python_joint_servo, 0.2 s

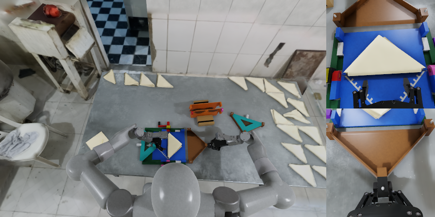R joints 42 72 -63 -76 39 -13 72, 375 -295 30, 3 75 -67, 100 -3 1, 18. L joints -76 48 98 -97 -47 20 -42, 384 36 55, -2 -67 -74, -100 3 0, 70. Camera 14 45 1227, 49 -1 -87, -1 -100 0
right.servo_j([0.730, 1.250, -1.101, -1.326, 0.673, -0.233, 1.248])
right.gripper.move(0.018)
left.servo_j([-1.329, 0.831, 1.707, -1.693, -0.826, 0.342, -0.730])
left.gripper.move(0.070)

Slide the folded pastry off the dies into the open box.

right.servo_j([0.735, 1.250, -1.112, -1.326, 0.676, -0.235, 1.246])
right.gripper.move(0.004)
left.servo_j([-1.329, 0.831, 1.707, -1.693, -0.827, 0.343, -0.730])
